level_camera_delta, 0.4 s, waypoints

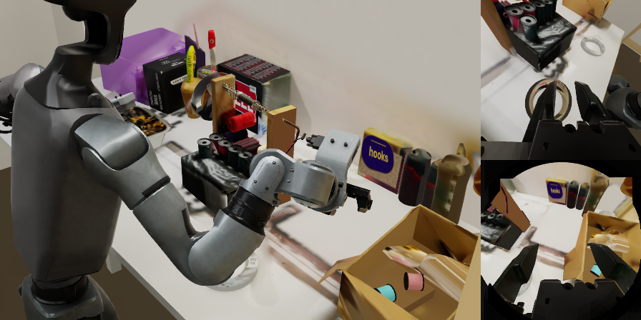R 156 515 713, 38 60 70, 86 4 -50, 82. L -215 603 983, 75 56 -35, -27 -22 -94, 28. Camera 708, 0 53 85, 100 0 0

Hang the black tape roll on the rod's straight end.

R500500500 L480530482529505510501
